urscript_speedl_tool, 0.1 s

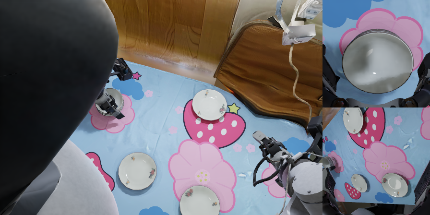R 260 730 231, -6 81 59, 61 50 -62, 121. L -158 911 461, 29 94 19, 54 0 -84, 121. Camera 950, 0 90 43, 100 0 0

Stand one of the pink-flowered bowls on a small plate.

speedl(in_tool([0.000, 0.000, 0.000, 0.00, 0.00, 0.00]), a=5) # right
rq_move(0) # right
speedl(in_tool([0.005, -0.009, -0.007, 0.02, -0.01, 0.02]), a=5) # left
rq_move(16) # left
